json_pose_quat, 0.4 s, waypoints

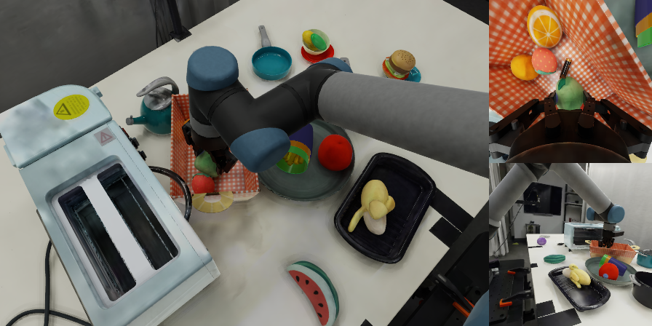R 714 96 49, 6 10 -99, -97 -21 -8, 51. Camera 410 249 677, 35 -30 -89, -65 -76 0
{"arm": {"position": [0.714, 0.096, 0.049], "rotation": [0.056, -0.778, 0.626, 0.006], "gripper": 0.051}}

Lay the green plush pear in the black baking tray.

{"arm": {"position": [0.695, 0.073, 0.134], "rotation": [0.060, -0.766, 0.640, 0.003], "gripper": 0.010}}
